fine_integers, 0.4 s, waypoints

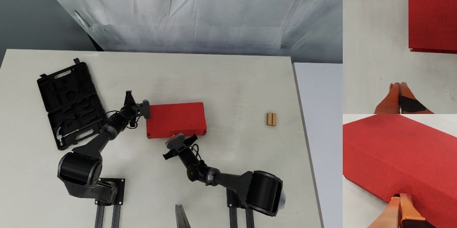R 232 14 89, 67 40 -62, 56 -83 7, 0. L 382 195 95, 57 -11 -81, -82 -7 -57, 0. Camera 60 22 971, 31 0 -95, 2 -100 0
23168,1367,8921,-25345,-8292,-12620,0,38177,19525,9504,-19513,18776,-7299,0

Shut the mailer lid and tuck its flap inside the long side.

23165,1349,8919,-25365,-8273,-12609,0,42381,16114,8884,-22836,16836,-5873,0
